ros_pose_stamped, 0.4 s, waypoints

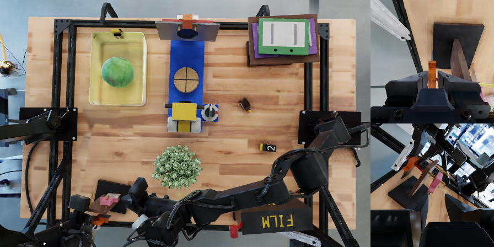R -229 175 138, 0 92 -40, 81 23 53, 24. L -302 290 108, -10 -26 -96, 99 -16 -6, 12. Camera -14 -5 737, 3 2 -100, 2 -100 -2
right_pose: {position: {x: -0.2287, y: 0.1746, z: 0.1378}, orientation: {x: -0.384, y: -0.742, z: -0.489, w: 0.250}}
right_gripper: {position: 0.0240}
left_pose: {position: {x: -0.3025, y: 0.2895, z: 0.1082}, orientation: {x: 0.751, y: 0.645, z: -0.127, w: 0.067}}
left_gripper: {position: 0.0120}

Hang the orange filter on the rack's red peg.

right_pose: {position: {x: -0.2287, y: 0.1747, z: 0.1378}, orientation: {x: -0.384, y: -0.742, z: -0.489, w: 0.251}}
right_gripper: {position: 0.0245}
left_pose: {position: {x: -0.2953, y: 0.2891, z: 0.1067}, orientation: {x: 0.751, y: 0.644, z: -0.127, w: 0.068}}
left_gripper: {position: 0.0000}
